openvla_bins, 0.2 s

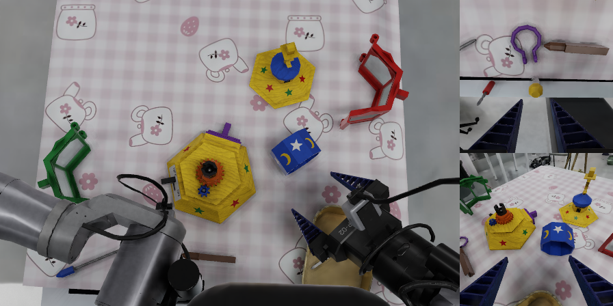R 141 68 862, -62 -51 60, 73 -65 20, 90. L -100 231 863, 0 33 94, 100 0 0, 42. Camera 968, 0 -21 -98

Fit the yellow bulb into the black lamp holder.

134 123 138 130 136 140 228 128 129 129 127 128 129 107
